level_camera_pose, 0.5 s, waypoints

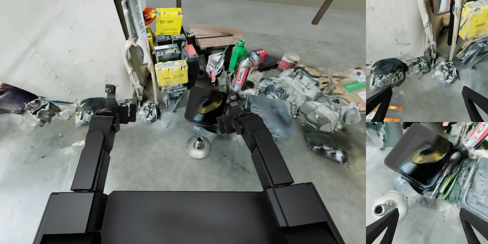R 192 568 368, -8 77 63, 95 -12 27, 86. L -253 510 395, -9 53 85, 99 15 1, 99. Base. Camera 780, 0 85 53, 100 0 0
R548642342492577563595488527086 L437627349491553585599515501099 B500500500

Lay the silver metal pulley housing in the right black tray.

R522660338480592533584499554079 L437627349491552585599515501100
